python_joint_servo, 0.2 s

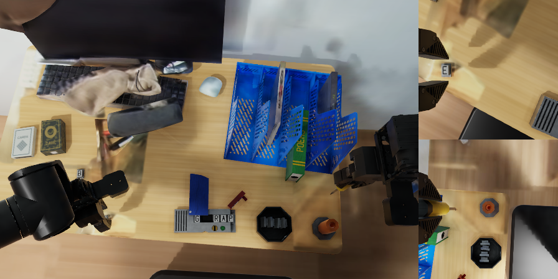R joints -116 -64 117 -108 0 -50 81, 363 -244 239, 0 0 -100, -7 100 0, 22. L joints 28 100 9 -136 54 65 -23, 273 350 76, 0 0 -100, -90 -44 0, 33. Camera 148 61 1071, 34 2 -94, 6 -100 0
right.servo_j([-2.018, -1.122, 2.034, -1.880, -0.007, -0.880, 1.422])
right.gripper.move(0.022)
left.servo_j([0.493, 1.753, 0.160, -2.375, 0.941, 1.132, -0.401])
left.gripper.move(0.033)

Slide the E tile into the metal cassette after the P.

right.gripper.move(0.000)
left.servo_j([0.510, 1.756, 0.167, -2.368, 0.944, 1.121, -0.391])
left.gripper.move(0.034)
